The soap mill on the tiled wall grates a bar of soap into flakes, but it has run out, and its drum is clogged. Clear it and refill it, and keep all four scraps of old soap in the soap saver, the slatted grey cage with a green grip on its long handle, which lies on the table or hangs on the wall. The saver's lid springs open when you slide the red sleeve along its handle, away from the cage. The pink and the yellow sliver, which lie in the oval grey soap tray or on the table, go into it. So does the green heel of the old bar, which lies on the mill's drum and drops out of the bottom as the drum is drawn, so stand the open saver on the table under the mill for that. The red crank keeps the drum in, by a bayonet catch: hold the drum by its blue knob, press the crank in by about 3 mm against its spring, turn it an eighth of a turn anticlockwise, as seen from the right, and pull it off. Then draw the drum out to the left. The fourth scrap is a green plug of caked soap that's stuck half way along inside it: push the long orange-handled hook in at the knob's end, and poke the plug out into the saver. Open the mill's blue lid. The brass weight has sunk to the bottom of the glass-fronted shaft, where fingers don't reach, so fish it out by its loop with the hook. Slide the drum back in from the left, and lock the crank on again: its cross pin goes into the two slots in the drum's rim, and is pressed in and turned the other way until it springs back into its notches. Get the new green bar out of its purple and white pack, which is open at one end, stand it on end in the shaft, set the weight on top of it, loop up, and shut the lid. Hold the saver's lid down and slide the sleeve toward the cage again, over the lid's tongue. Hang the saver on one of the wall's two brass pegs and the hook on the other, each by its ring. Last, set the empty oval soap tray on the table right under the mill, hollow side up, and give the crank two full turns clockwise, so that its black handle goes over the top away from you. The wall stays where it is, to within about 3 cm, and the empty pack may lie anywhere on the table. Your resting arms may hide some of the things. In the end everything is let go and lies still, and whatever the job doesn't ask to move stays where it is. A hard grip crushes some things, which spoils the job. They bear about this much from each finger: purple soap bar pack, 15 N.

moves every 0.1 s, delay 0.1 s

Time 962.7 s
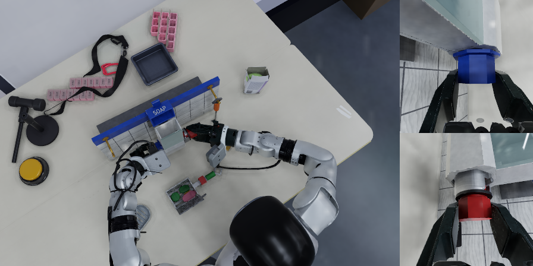C573 R491763337403516520490404526032e576745311 L470766326536567565541551424037e462728250

R492494483486493496490 L514495505515505505490
R492494483485493496490 L514495506515505506490
R492494483485494496490 L514494505516505505490
R492494483484494495490 L514494505515505505490
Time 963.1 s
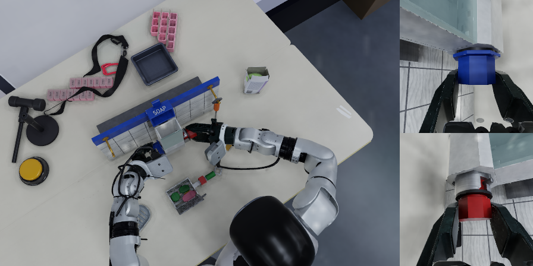C573 R491763337405526517482409538032e576744312 L469766327531561573537563432037e462729247

R493494483484494495490 L514494505515505505490
R493494484484493496490 L515494505515505506490
R493494484484493496490 L515494505516504506490
R493494484485494496490 L515494505516504506490
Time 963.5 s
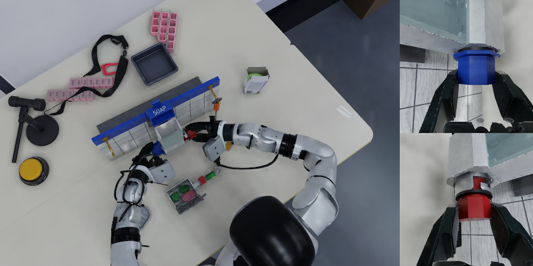C573 R491764337408538511473420554032e576742314 L469765327526550583530577444037e462731244

R492493484489494499490 L515495504511505503490
R492493484494494502490 L515496504506505501490
R492492484495494504490 L515496504503505499490
R492492484496494504490 L515496504503505499490
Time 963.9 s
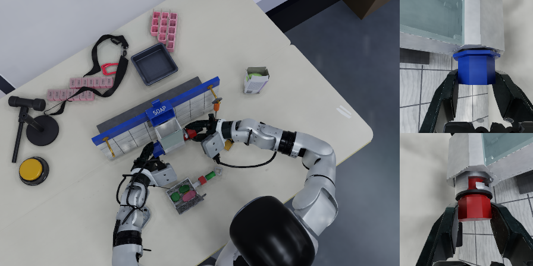C573 R491764337410543509470425559033e575741315 L469765327525545586527582450037e462732243

R495494490498496503490 L511497502501503498490
R499497495500498503490 L506498501500502499490
R502498500502500503490 L503499500498501499490
R504500504503502502490 L500501499497500499490
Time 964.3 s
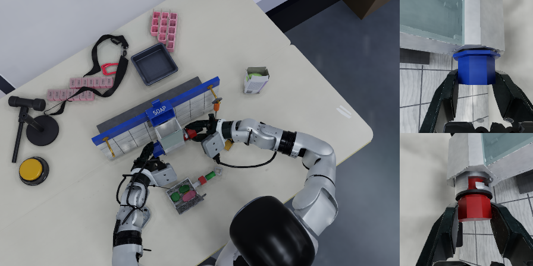C573 R491764337409542509471425560033e575741315 L469765327525545586527582449037e462732243

R504501506503502501490
R503501505
R504502507502502500490
R505502508501503499490
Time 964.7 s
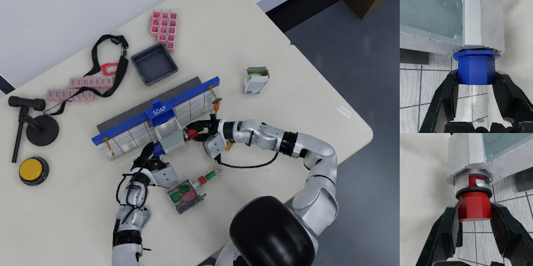C573 R491764337409540510473424558033e576741314 L469765327525546585528581448037e462732243

R505502508501503499490
R505502508501503499490
R505502507501503499490
R505502507501503499490
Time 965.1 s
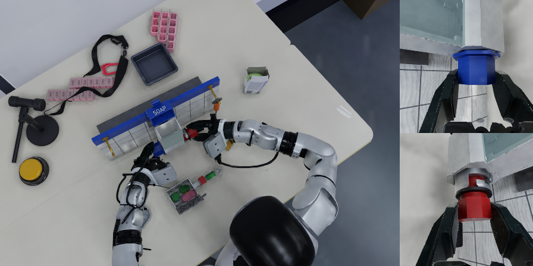C573 R492764337409540510473423558033e576741314 L469765327525546585528581448037e462732243

R505502507501503499490
R504502507501503499490
R503502506
R503502506
R503502506
R503501506
R503501505
R502501505
R502501505
R503501505
R502501504
R502501505
R503502505
R502501504500502499517 L500500500500500500515
R501501503500501499517 L500500500500500500515
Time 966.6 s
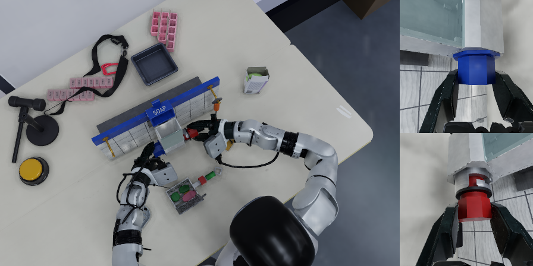C573 R492764338409540511473423558034e576741314 L470765327525546585528580448037e462732243

R500501501499501499514 L500500500500500500513
R496500492498497500500 L505500501
R507491483498497500500 L501494488
R519483474497496500500 L496489474500502501500
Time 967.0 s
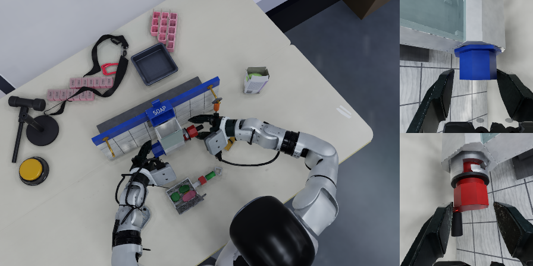C573 R494764340411542516474423558048e579740314 L468764326524547585528580448050e461731240

R521490458483493494494 L500487459495501494460
R516500447469492488494 L506487452490500487460
R511510441458491483500 L516489447485499477462
R513516440455491480500 L518490444483498473481
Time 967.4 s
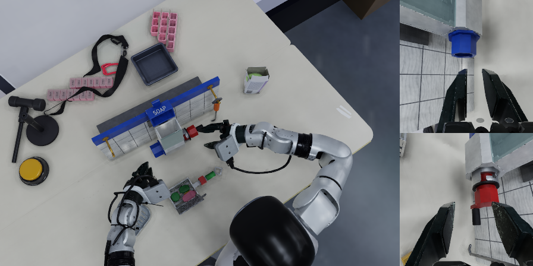C573 R502764328417555499463445575043e584737313 L466761309527554580538570440003e461723228

R513518440454490479500 L520491442481497471500
R514518440454490479500 L520492442481497471500
R509512457469492487500 L528495446481496469500
R505506475483496493500 L532499448480496469500
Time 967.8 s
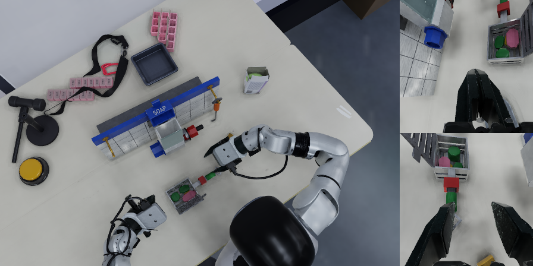C573 R507770312432564464450495586043e582737315 L472758288542560568559538429000e464711217

R500500487494497499500 L545510459480496470500
R499499489496497501500 L553517470481496472500
R498497490497496502500 L539516483487497481500
R498497490497496502500 L518510490492498491500
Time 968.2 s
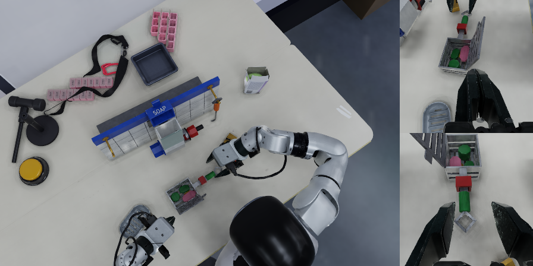C573 R507770311433564462450498587043e582737315 L487761277558557558569504427000e467705214

R498498492498497501500 L504506494496499497500
R499499495 L502505495497499498500
R499499497 L502504495498499498500
L502504495498499498500
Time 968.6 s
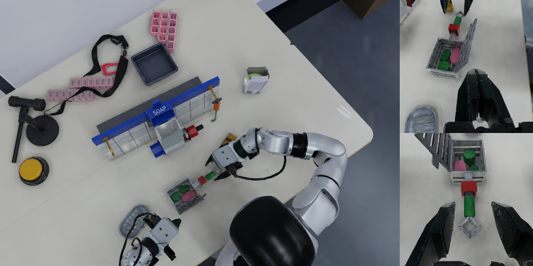C573 R507770309433563460448499585043e581737315 L487762277558558557569502428000e466706214

L501503497
L501502498
hold
hold
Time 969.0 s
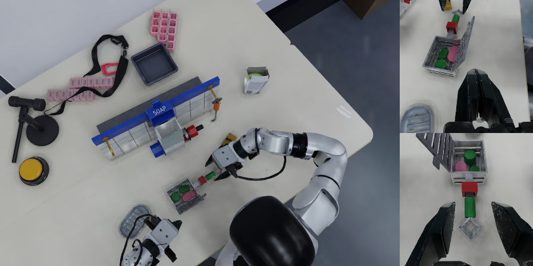C573 R507770308433563460448500585043e581737315 L488763276559557557570500428000e467706214

hold
hold
R494505494499499500494
R488511488499498500494
R486515488
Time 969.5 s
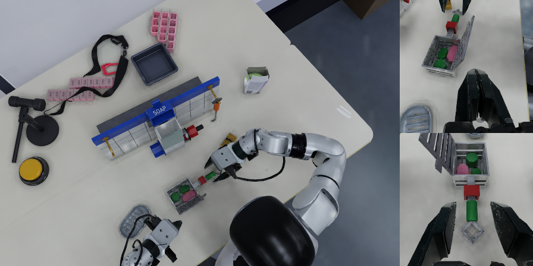C573 R504770305433560456446501584038e580739315 L488763276559557557570500429000e467706214

R488518493
R491515496
R493512498
R497508501 L506504506
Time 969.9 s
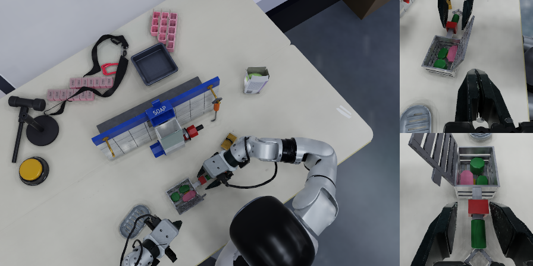C573 R500775302434561456445501584038e576742314 L488763276559557557570500429000e466707214

R499505502 L512509512499499500500
R501503503 L511508517
R500502503 L506504518
R500502502501501500478 L497497518
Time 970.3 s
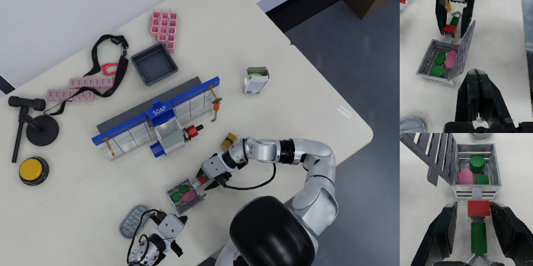C573 R500775302434561457446501584038e575742314 L492765280559557557570499429000e465711216

R500501501500501500478 L492493519
R500500500500500500488 L487493520
R501500499500500500494 L485496521
R501500500500500500494 L484501521
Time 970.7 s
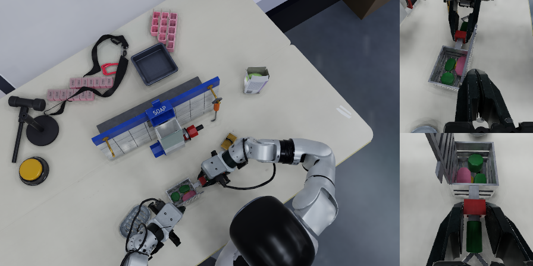C573 R500776303434562458446500584022e575743314 L489764287559558557570499428000e463715219

R501500500500500500494 L484504521
R501500500500500500504 L485509519
L485512517
L487516514
